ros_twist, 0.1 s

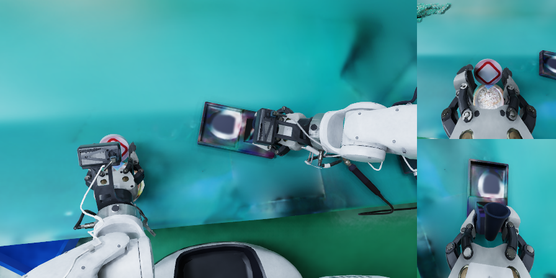R 419 -64 37, 29 61 -73, 95 -25 17, 55. L 385 253 91, 89 5 -44, 5 -100 -2, 59. Camera 181 174 867, 26 -14 -95, -11 -99 11

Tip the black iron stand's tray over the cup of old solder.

right_twist: {linear: {x: 0.000, y: 0.000, z: 0.000}, angular: {x: 0.00, y: 0.00, z: 0.00}}
right_gripper: {position: 0.016}
left_twist: {linear: {x: 0.007, y: -0.002, z: 0.003}, angular: {x: 0.00, y: 0.00, z: 0.00}}
left_gripper: {position: 0.048}
